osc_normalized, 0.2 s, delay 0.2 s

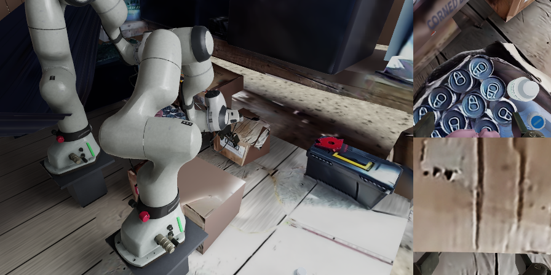R 609 -75 135, 38 -4 -93, -6 -100 1, 88. L 521 272 325, 18 -10 -98, -71 -70 -6, 88. Camera -296 -744 921, 61 56 -56, 68 -74 0

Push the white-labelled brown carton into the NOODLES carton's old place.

[0.185, -0.012, -0.010, 0.006, -0.017, 0.025, -1.00, 0.000, 0.000, 0.000, 0.000, 0.000, 0.000, -1.00]
